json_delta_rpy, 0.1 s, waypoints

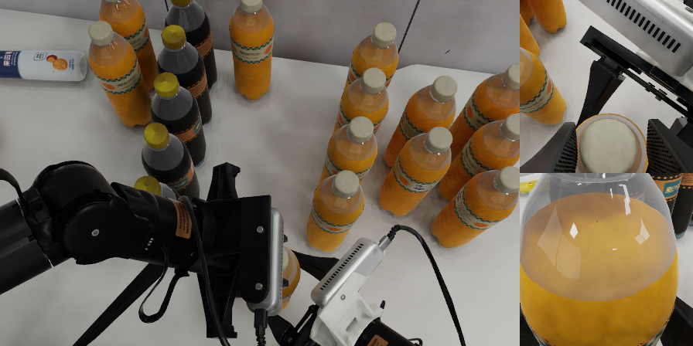R 203 -34 196, 47 80 -38, 86 -51 -1, 63. L 206 -27 290, 9 -66 -74, -99 -15 1, 40. Camera 80 -32 865, 35 6 -93, 15 -99 0

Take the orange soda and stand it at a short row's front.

{"right": {"rotation": {"roll": 0.5, "pitch": -0.1, "yaw": -0.4}, "grip": 0.50}, "left": {"position": {"x": 1.3, "y": -0.6, "z": -3.1}, "rotation": {"roll": 0.1, "pitch": 0.0, "yaw": 0.5}, "grip": 0.16}}
